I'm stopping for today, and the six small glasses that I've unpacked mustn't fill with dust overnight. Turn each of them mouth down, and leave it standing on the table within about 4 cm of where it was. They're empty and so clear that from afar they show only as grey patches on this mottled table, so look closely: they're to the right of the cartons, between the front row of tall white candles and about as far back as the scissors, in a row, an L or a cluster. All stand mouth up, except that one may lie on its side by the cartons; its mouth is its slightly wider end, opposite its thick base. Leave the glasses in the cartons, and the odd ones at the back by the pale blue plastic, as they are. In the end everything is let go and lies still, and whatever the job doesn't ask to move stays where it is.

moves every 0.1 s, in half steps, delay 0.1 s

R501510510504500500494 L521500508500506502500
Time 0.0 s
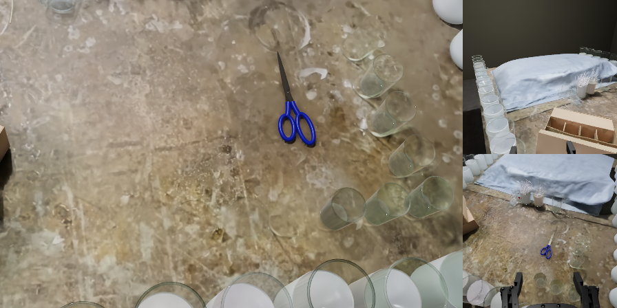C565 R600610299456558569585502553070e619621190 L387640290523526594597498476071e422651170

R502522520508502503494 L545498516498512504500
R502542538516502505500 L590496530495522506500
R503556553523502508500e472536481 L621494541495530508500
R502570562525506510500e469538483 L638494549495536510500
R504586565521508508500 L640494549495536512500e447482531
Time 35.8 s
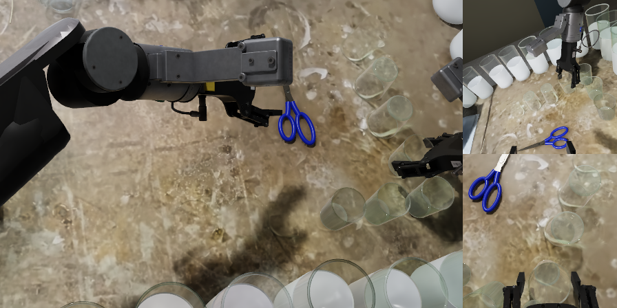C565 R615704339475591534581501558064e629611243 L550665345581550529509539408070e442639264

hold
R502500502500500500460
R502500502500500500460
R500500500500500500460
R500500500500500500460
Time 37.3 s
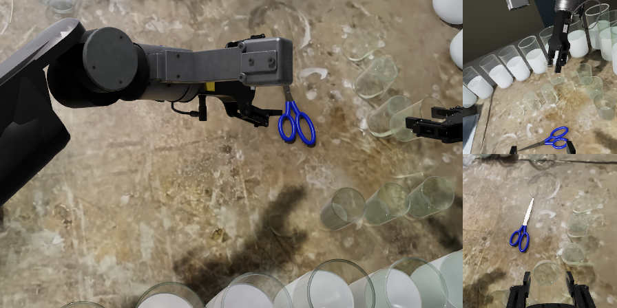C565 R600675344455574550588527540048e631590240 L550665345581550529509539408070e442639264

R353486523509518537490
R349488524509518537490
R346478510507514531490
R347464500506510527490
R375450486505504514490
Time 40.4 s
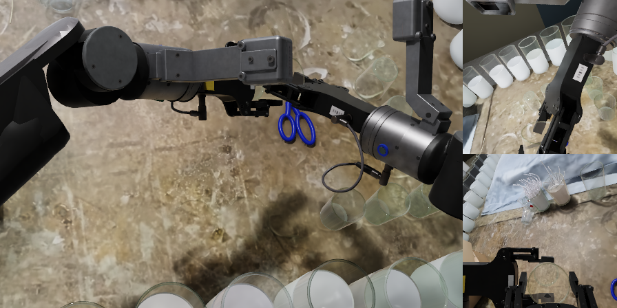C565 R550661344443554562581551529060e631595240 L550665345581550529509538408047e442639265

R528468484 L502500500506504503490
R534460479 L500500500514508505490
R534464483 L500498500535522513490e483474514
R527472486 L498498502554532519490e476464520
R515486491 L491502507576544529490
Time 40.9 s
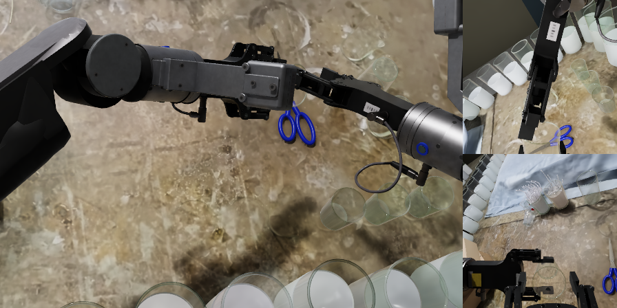C565 R557652341443554562581551530060e630582237 L551665344582549529492560420047e440635267

R507498495 L491504505587552534490
R498504496 L491500505591554535490
R498504496 L494500503591554533490
R498502496 L494500503591554535490
R498502496 L494500503591556535490
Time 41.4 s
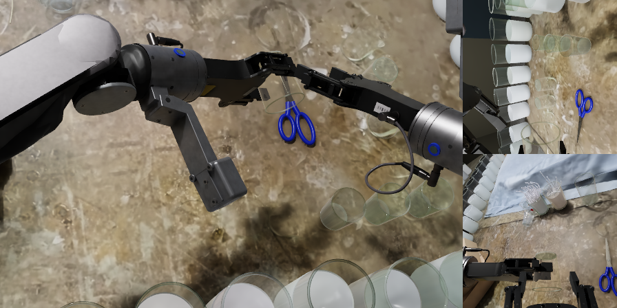C565 R558651341444555562581550529060e630579236 L551666344581550530447585504047e437624272

L494498503589556534490e501460516
L496500504589554534490e503460514
L502496500589556532490
L500496498591556533490
L500496496587554532490
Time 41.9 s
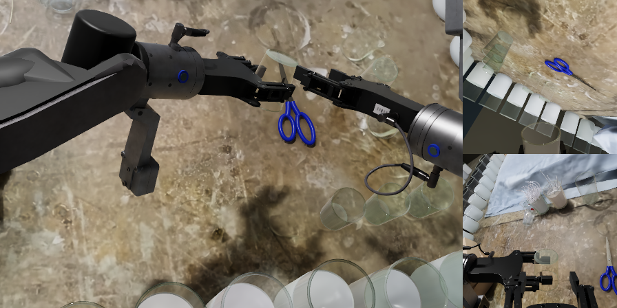C565 R558651340444555562581551529060e630579236 L550666345581550531449534579047e438613276

L501498494583554532490
R496506502e504518498 L502498496570546527490
R492510503e506524503 L500498498556536521490
R481522510 L500498496537522515490e500492500
R474536516 L502498498521512508490e498502500
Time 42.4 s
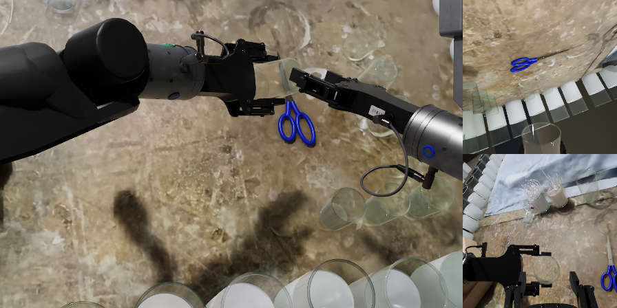C565 R556653341444555562581550530060e630584237 L550666345581551530488464593047e439603278

R469542513 L502496498508506501490
R469538511
R477530510
R483522506
R491512505
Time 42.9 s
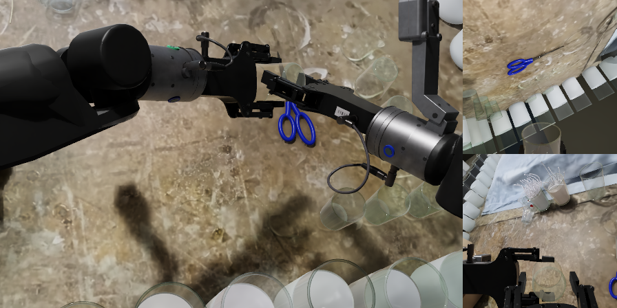C565 R550661344443555562581550530060e631596241 L550666344582550530490461592047e439604278

R498506502
R502502502
hold
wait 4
R500500500500502500460
R500500500500502500460
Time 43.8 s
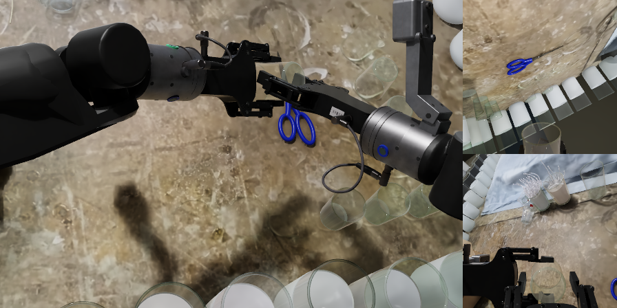C565 R550662344444555562581550529048e631598241 L550666344582550530490461592047e439603278

R498500500500500500460
R500502500500500500460
R500502500500500500460
R500502500500500500460
hold
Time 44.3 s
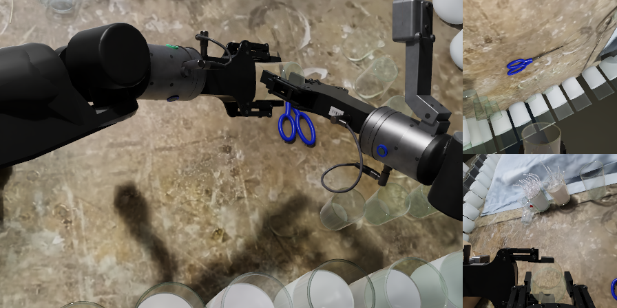C565 R549662344444554562581551529045e631598241 L550666344582550530490461592047e439603278

L502500500500500500525
L502500500500500500525
L500500500500500500522
L502500498500500500506
hold
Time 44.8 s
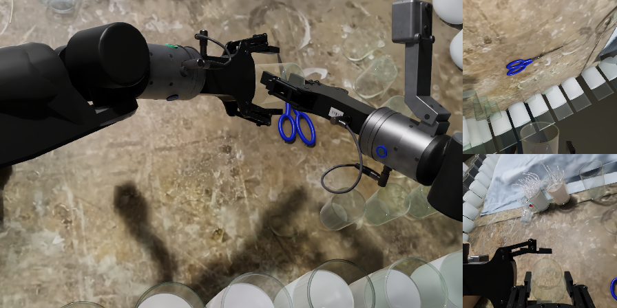C565 R549663344444555562581551529045e631599241 L550666345581550530490461592070e439603278

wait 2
R519510508
R539522514
R582544522498500496490
R612558526499498492490
R643546513496494480490
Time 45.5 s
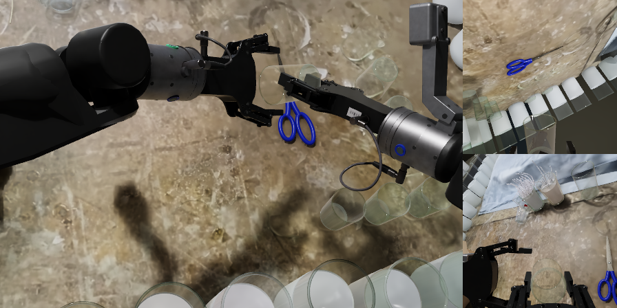C565 R563669348443555561581549531045e631596241 L550666345581550530490461592070e439604278

R649528492493488471490
R656508482493484465490
R655504476491482463490 Le496512498
R651512474492480459490e491450507 Le496514498
R647518475492480455490e493464513
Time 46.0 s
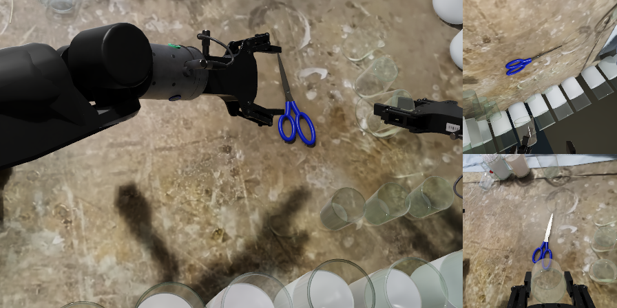C565 R595674343451572549586530542045e631590240 L551665345581550530490461591070e439604278

R607570478488476451490 L496502502
R563600488488476455490
R514570495494488479490
R496562502499496494490
R502580502497492488490
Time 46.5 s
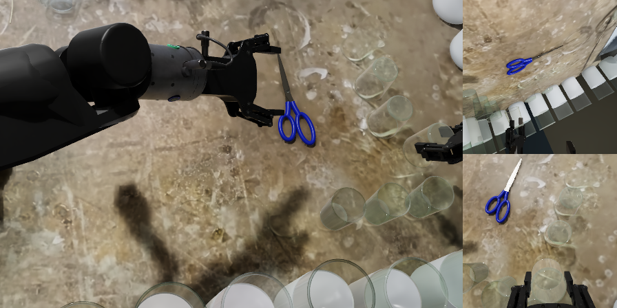C565 R616690339473589536583503556045e631600241 L550665345582550530490461592070e439605277

R488572503e486596501
R485542511
R495524510
R498518504500500500490 Le496514498
R498506502 Le496514498
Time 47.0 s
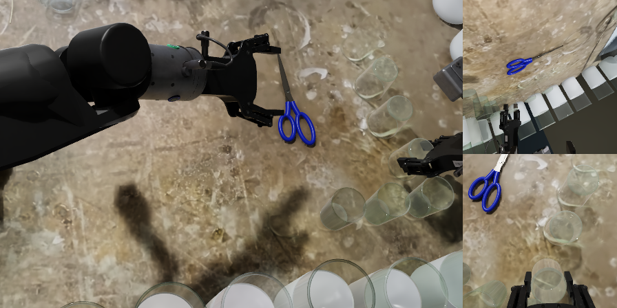C565 R615704339475591534581501558045e628616241 L550665345581550530491461592070e439605277

hold
hold
hold
hold
hold
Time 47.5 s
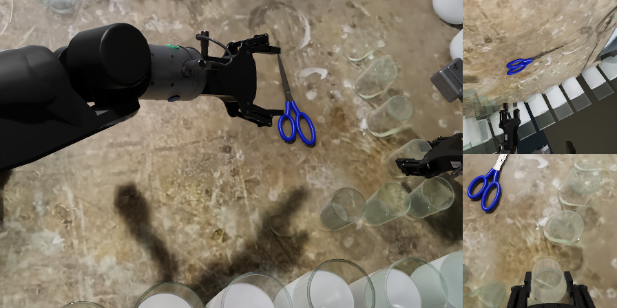C565 R615704339475591534581501558045e628617241 L550665345582550530490461592070e438607277

hold
hold
hold
hold
R502500500500500500520
R502500500500500500520
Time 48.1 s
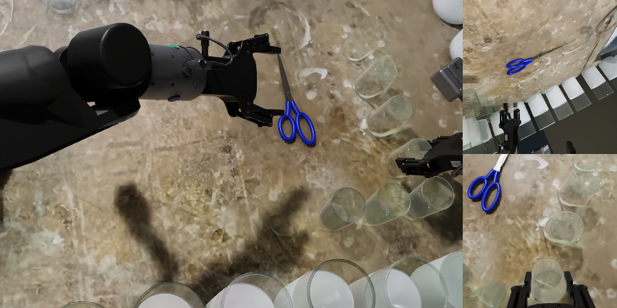C565 R615704339475591534581501558046e629616241 L550665345582550530490461592070e438607277

R502480500500500500518
R500460500
R508440481500484498500
R516434457500466498500
R532462433498450496500
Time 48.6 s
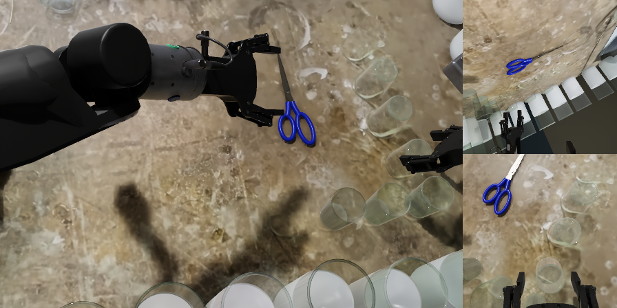C565 R614694338470590533576501565064e630608241 L550665345581550530490461592070e438607277

R538498415497440494500
R537516423495454493500e494446518
R529514444496468496500e495472512
R515510469496482498500
R509508487
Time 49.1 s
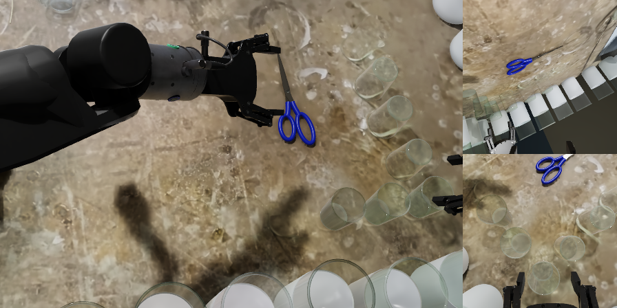C565 R620691323462590519545500589064e630590243 L550665345581550530490461592070e438607277

hold
R500504496
R500504496
R500502496
hold
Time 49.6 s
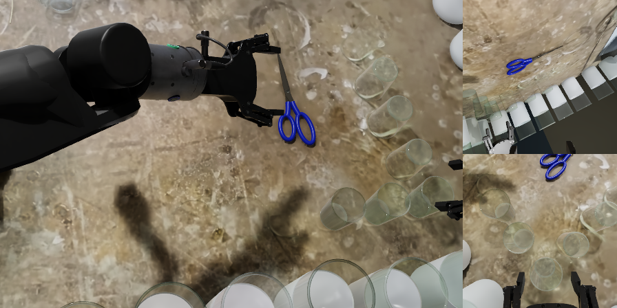C565 R620692323462591518544500590064e630591243 L550665345581550530490461592070e438607277

hold
hold
hold
R500518502
R498536502
R494548501
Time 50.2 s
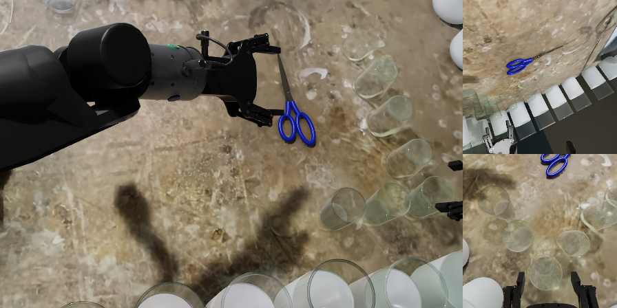C565 R621695322464592517543500590064e630596242 L550665345581550530490461592070e438607277

R492550503
R489534511503504506500e495556491
R493522509
R499508506
R498502502
